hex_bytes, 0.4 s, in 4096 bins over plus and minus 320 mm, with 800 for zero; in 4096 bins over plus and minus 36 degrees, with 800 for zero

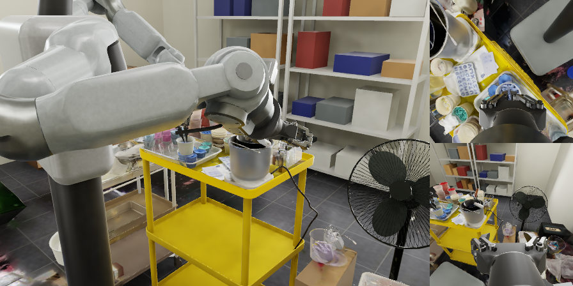R 147 263 707, 39 57 72, 89 -3 -45, 89. L -108 434 1221, 17 99 3, -98 17 -13, 9. Camera 536, 0 34 94, 100 0 0

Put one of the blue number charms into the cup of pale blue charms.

8008008008008008000007F97F77FA8087FA7FDC63
